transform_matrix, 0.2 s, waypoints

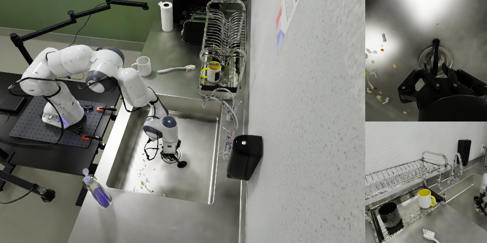R 573 -47 -156, -1 0 -100, 62 79 -1, 54. Camera 751 -725 1194, -9 56 -82, 99 16 0
matrix: -0.786 0.618 -0.009 0.573 0.618 0.786 -0.002 -0.047 0.006 -0.007 -1.000 -0.156; gripper: 0.054

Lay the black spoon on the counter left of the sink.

gripper: 0.014
